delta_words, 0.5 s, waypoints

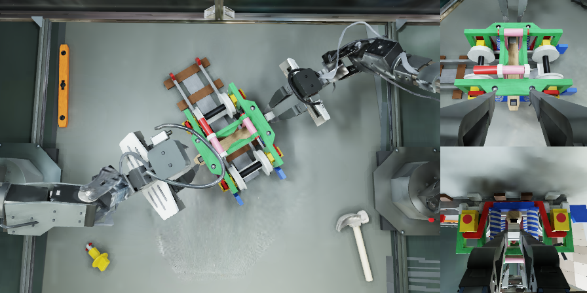R 118 762 165, -74 50 -44, 51 -1 -86, 15. L -55 655 59, 60 71 37, 52 0 -86, 33. Camera 845, 1 99 13, 100 -1 0

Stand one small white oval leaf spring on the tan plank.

R right 1 down 4 near 1 tipaway 0 close 15 L right 0 open 1
